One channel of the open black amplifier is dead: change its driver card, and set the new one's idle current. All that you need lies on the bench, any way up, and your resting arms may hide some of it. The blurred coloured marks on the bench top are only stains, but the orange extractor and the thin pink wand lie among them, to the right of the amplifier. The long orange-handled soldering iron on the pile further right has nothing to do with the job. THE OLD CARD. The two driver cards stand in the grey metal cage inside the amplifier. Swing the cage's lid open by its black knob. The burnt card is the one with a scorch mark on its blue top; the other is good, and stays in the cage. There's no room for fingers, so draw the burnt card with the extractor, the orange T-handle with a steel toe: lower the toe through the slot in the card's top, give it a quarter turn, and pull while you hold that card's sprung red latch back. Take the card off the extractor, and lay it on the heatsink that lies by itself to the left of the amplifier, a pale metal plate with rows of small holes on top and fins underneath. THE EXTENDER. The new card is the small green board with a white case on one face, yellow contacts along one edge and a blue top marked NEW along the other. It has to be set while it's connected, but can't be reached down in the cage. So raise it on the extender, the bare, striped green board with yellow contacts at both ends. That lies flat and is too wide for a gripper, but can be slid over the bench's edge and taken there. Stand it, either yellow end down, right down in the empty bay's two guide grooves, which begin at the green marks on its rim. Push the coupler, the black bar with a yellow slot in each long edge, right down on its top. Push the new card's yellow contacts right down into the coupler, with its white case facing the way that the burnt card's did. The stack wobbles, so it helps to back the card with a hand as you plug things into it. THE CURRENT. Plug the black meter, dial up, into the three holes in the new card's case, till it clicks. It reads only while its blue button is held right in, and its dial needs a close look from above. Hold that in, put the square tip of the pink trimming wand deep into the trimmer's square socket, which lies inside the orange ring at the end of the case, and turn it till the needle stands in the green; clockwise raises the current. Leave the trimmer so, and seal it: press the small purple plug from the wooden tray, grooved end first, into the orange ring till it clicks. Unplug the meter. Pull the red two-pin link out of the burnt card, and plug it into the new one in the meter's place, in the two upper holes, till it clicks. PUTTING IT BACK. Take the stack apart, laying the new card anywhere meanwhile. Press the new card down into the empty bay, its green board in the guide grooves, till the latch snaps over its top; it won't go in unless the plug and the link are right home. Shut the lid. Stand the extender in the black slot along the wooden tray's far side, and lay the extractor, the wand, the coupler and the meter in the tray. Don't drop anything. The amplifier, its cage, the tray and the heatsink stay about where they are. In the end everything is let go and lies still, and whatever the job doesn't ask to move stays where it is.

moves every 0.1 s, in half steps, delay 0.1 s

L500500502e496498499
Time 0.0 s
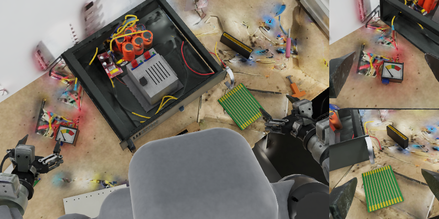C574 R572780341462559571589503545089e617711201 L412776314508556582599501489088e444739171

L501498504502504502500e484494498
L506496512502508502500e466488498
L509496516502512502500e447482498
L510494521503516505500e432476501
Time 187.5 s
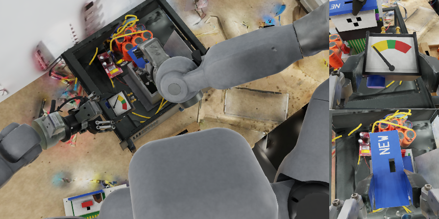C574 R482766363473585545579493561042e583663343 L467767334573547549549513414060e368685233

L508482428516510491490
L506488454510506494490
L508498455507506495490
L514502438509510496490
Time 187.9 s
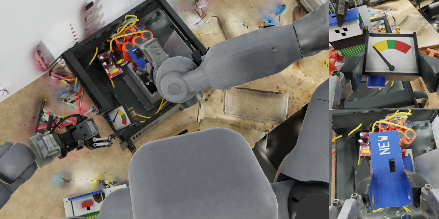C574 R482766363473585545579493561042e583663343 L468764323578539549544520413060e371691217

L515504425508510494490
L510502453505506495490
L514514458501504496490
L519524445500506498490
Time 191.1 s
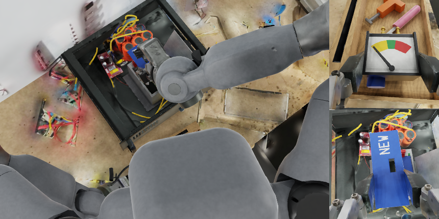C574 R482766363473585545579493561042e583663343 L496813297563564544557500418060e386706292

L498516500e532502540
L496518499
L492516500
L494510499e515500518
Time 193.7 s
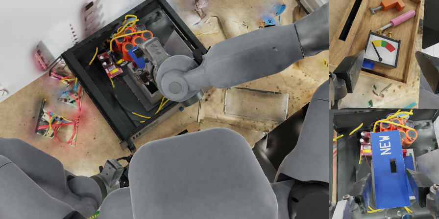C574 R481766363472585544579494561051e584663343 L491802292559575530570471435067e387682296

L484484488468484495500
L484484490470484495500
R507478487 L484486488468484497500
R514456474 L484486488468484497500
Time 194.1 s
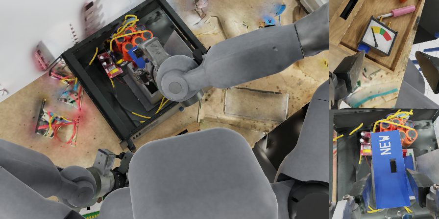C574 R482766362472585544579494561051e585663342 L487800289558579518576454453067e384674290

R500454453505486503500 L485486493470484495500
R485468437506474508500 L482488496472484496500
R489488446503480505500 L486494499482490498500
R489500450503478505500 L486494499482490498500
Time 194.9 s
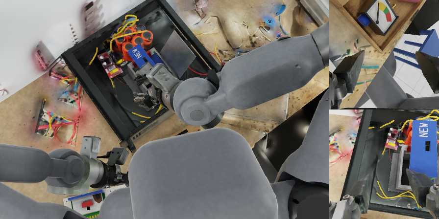C574 R478760344455580539560495580051e590662340 L483796284561579499579440488067e381665281

R487534440499476504500 L484494497480488498500
R486534444501476504500 L484494497482488500500
R483536441503472505500 L482494490476488499500
R488538442502476502500 L485494495480490500500
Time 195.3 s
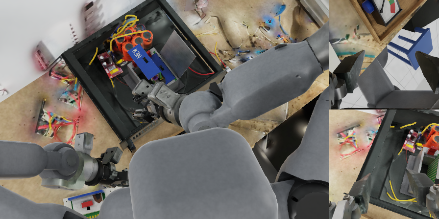C574 R473765334445577532545494589051e589666342 L480794282562578491578438504067e380663279

R488536442501478504500 L476498497481488504500
R481538436501474506500 L472496488476486505500
R486536442500476502500 L474496490479490503500
R488536444502476502500 L465498490482492508500
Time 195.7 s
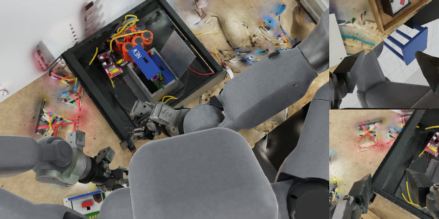C574 R470772323437574523528494596051e586671344 L476793279562576484578441521067e380660277

R480536442503472505500e481536512 L454502486480490516500
R487536446501478504500e483536511 L458502486482492515500
R487536448501478504500 L454504486490496518500
R483538439503472505500 L442508483492498527500
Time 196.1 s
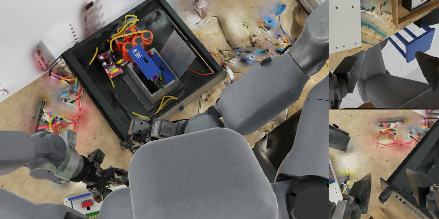C574 R466778313431571514511492599051e582677346 L468793277556580478581452533067e383655277

R485534449502476502500 L453504481493500523500e528462514
R485536447501478504500 L456504484497504522500e528466514
R480536444505474507500 L449508482500506527500
R487536446502476502500 L458506485501504523500
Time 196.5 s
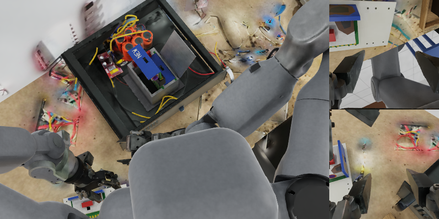C574 R462784302426568503493489599051e576681348 L457795274541588475589468533067e387649279

R485534447502476502500 L461506483499506522500
R480534444503474507500e464538506 L453508483500506527500
R485534449503478505500e470540504 L460506485501506523500e502498500
R485534449503478505500 L461506483501506523500e495506497
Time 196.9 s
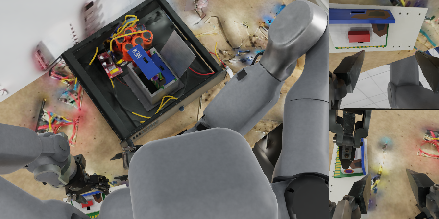C574 R459790292425565491476486596051e568687350 L447797271523594474594485530067e392645282

R482532445503474505500 L464508488503506523500
R485532449501476504500 L467506484501506521500
R490518473502488502500e488526499 L485502486498504510500e490512498
R493516478502490500500e494526499 L497500493e477518483
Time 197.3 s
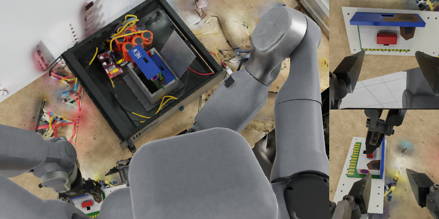C574 R456796282425563480462483591051e561692350 L439798269507597475596500526067e392645284

R489512475502488502500 L506502501
R489512477501490504500
R490510479500492502500 Le480514481
R494510480500492500500 Le475518476
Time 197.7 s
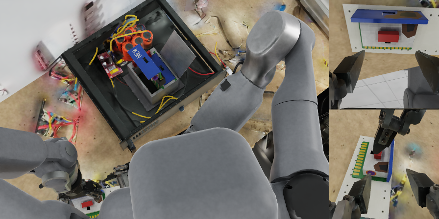C574 R454799278426562476456481588051e559696350 L439798268506596474597500526067e389647281

R493506486502494502500e498516498
R495506487502494502500e504518499
R494506488
R494504490500496502500 Le481516477
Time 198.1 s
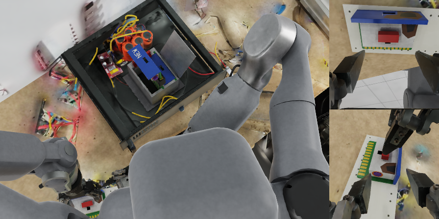C574 R453801275426562473452480586051e558699349 L439798268507596474597500526067e386649278

R492502488500494502500 Le476520472
R495502493
R497500495
hold
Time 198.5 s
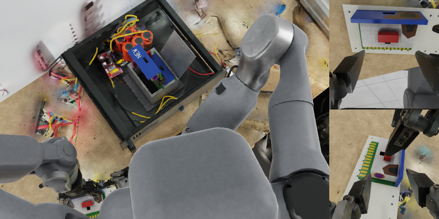C574 R453801274427562471450480584051e557700349 L439798268507596474597500526067e383652275

hold
hold
hold
hold
R500498500500500500460 L497518505500502500478
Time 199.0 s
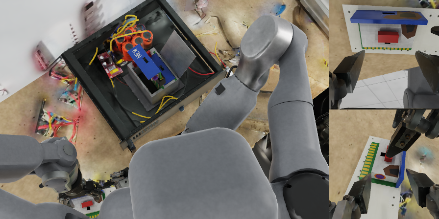C574 R452801274427561471450480584051e557700349 L439798268507596474597500526067e383652276

R500498498500500500460 L493536511500502500478
R487508495500500500467 L495544505500500500484
R477516493500500500486 L499540496500500500495e484550509
R479516495 L502526492e480542496
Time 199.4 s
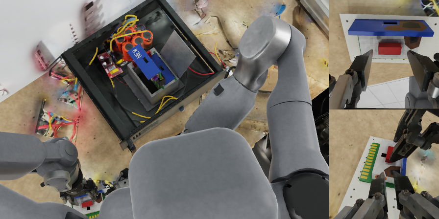C574 R451802273427561470450480584012e556701349 L439805269506596475597500525047e383657279

R482514496e495524495 L505512497
R482512496e495524495 L502504502
R483510494
R486508497 Le487510483
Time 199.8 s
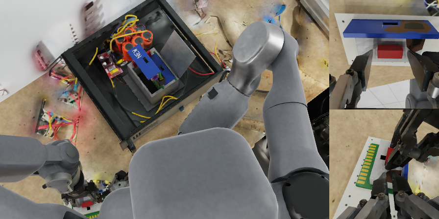C574 R448805272427561471450480584009e553705348 L439807269507596474597500525046e380662279

R490508498 Le484514478
R494510499
R496512499
R496512499
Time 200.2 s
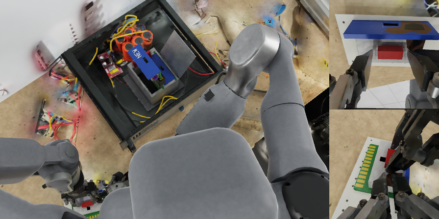C574 R446807271427561471450480584009e552707348 L439807269507596474597500525046e379664276

R498510500 Le489510483
R500506500 Le489510483
hold
hold
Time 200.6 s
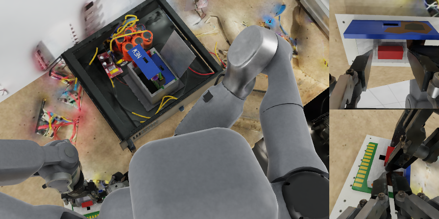C574 R445808271427561471450480584009e551708347 L439807269507596474597500525046e377665274

hold
hold
L500500500500500500460
R500502500 L500500500500500500460
L500500500500500500464
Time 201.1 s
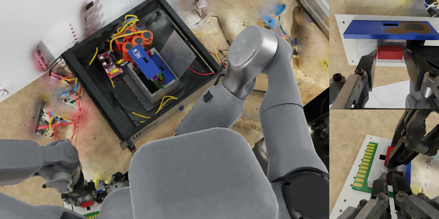C574 R445808271427561471450480584009e551708347 L439807269507596474597500525034e377665274

L500498500500500500469e496504491
L500498500500500500469e496504491
L502500500500500500469
hold
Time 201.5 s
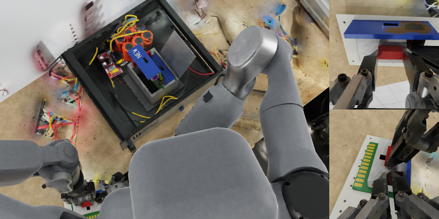C574 R445808271426561471450480584009e551708347 L439807269507596474597500525031e377666273

hold
L500492498
L500484500
L500480500
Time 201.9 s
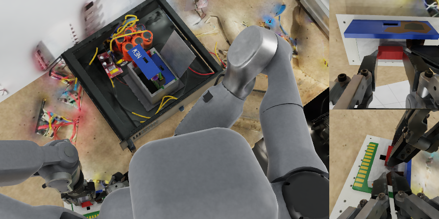C574 R445808271426561471450480584009e551708347 L439807269507596474597500525031e377665273

L502480498
L502474498e490494463
L503466497e488490454
R506484501 L504462501
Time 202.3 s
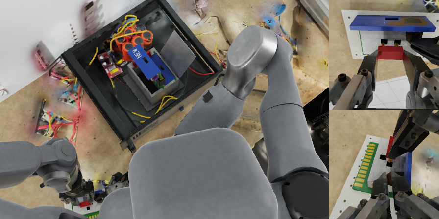C574 R445808271427561471450480584009e551708347 L438802269506596474597500525031e376663268

R512468503 L502462500
R509464504 L502478498
R501472504 L502492498
R499478504 L501498496e495508487
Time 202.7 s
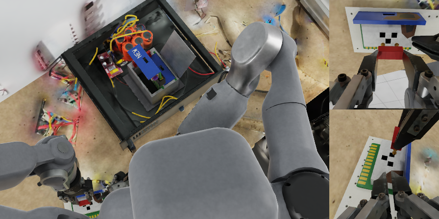C574 R448805271427562471450480584009e553705348 L439797269507597475597500525031e375660262

R499480504 L501498496e493510484
R501480506 L502498498
R501480504
R497484503
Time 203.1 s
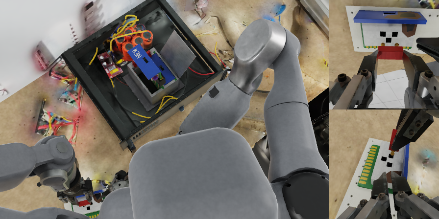C574 R449803272427562471450480584009e554703349 L439796269507596474597500525031e374662261

R496488501
R495490503
R495490503
R495492503
R496492501
R496492501
R496492501
R496492501
R496492501
R496494501
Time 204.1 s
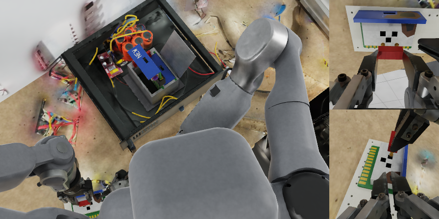C574 R449802272427562471450480584009e555702349 L439796269507596474597500525031e374662260

R498496502
hold
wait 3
R509484525498512498540 L496496526510506494490
R520470549497524495540 L491490551517514487490
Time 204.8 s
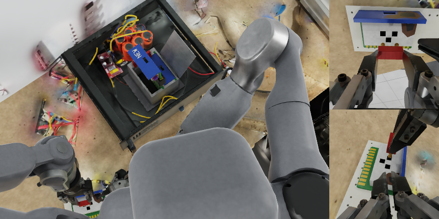C574 R449801273427562472451481585013e556702349 L439796270507597475597499524031e374662259

R519470545497522497540 L489492551517510489490
R519468545497522497526 L486492554517510489490
R523466554495526493514 L487490559520514486490e502482462
R518470547497522495506 L486492554517510489490e510468484
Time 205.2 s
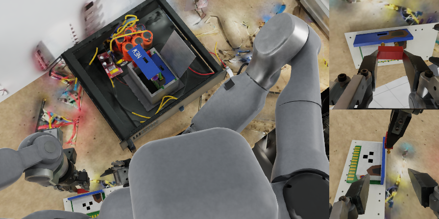C574 R453795283425564483466485593058e565698349 L438794279515598486598487513031e372663248

R516468547497522497500 L483492549516510491490
R523468554495526495500e531462499 L488490555521512488490
R518468549497522495500e520458500 L490490547519508490490e510472490
R518468547499522496500 L493490548519508490490e516454510
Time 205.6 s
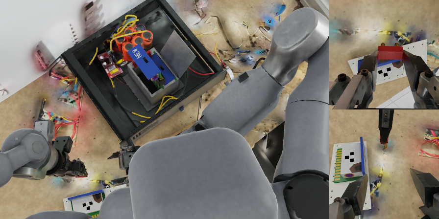C574 R457789293425566493482489598061e573693349 L436792290523597498597477502031e372661241

R523466554497526493500 L489488551521512490490
R517470545497520495500 L493490541516508491490
R514466548498522498500 L497488542519508490490e513470507
R522466556497526495500 L502486548523510487490e517460514
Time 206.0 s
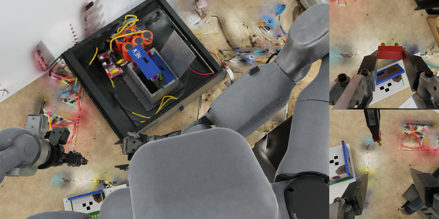C574 R461784303428569504498492600061e580688348 L437790299531595509595470491031e374656240

R516468547499522496500 L492490535518508494490
R515468551499522496500 L496490534518508492490
R519466553497526495500 L505484544525510489490
R515468551498522498500 L501486539520506492490e500500492
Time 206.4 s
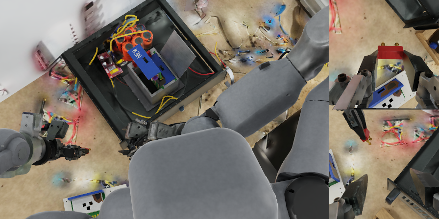C574 R465778313433573515515494599061e585684346 L438787306539590520591465478031e376652240

R516466547498520498500 L504486538519506490490e499502496
R522466556497526493500 L505484542523510489490
R516466549499522496500 L501488533518508492490
R512464548498520498500 L502486535521508490490
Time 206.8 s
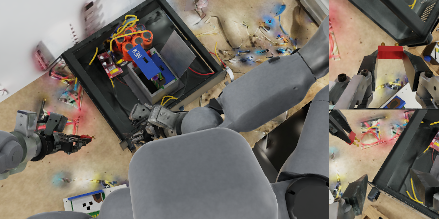C574 R470772323439576524532496595061e590680344 L439784314547583530587463467031e375655238

R520466556497526495500 L506484544525508489490
R515466553499522496500 L502488535518506492490
R515466553499522496500 L504486536519508490490
R519464560497526495500 L506482544525510487490
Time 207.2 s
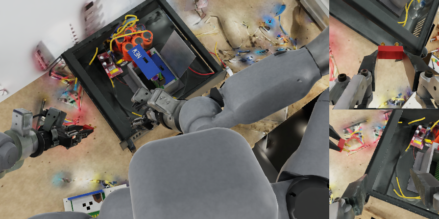C574 R474767332446579531547497588061e593676343 L441781321555574538582462457031e373660235

R514466554499522496500 L502488537521506490490
R516470557501524496500 L504488538520506492490
R521472562497528495500 L510482545527510490490
R513476550499520496500 L506486536521508490490
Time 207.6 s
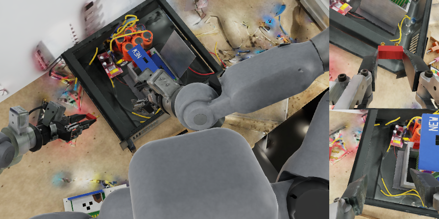C574 R478761342456582538562497579061e593672341 L444777328563563546575464445031e370669232

R514482556499522496500 L508488537522506493490
R523492563495530493500 L517482545528508492490e492546508
R513492550499522496500 L511488531520506492490e494512525
R503506544500514498500 L516494528521508497490
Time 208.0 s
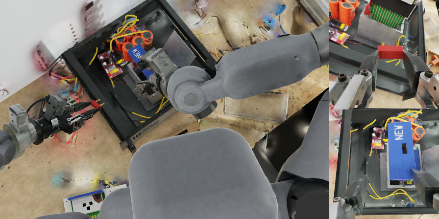C574 R483759353466584543575496567061e592670341 L447774336569550552570470435031e369680231

R504524546498516498500 L529488537530510494490
R499540543498512498500 L538490539533510497490
R490548526 L539496537533508497490
R493534511 L547494535533510497490
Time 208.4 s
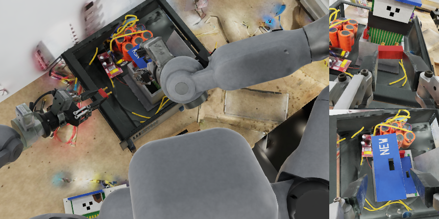C574 R482762362470584546580495560061e590671343 L453770343574535557565484426031e369678246

R500516502 L547496537533510499490
R500504500 L530498523520506500490e500534527
R498504498 L526506520508502500490e498538510
R498504498 L527502526507500497490
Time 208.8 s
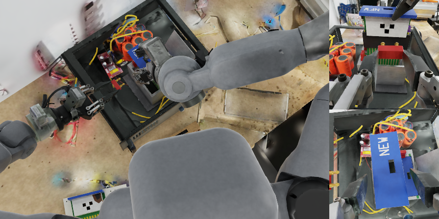C574 R482765363471584545580495560061e588672344 L461770349577524559561497421031e369681258

R500504498 L533500526508504500490
L521502517506502499490e502526511
L517502514e499530496
L513504513
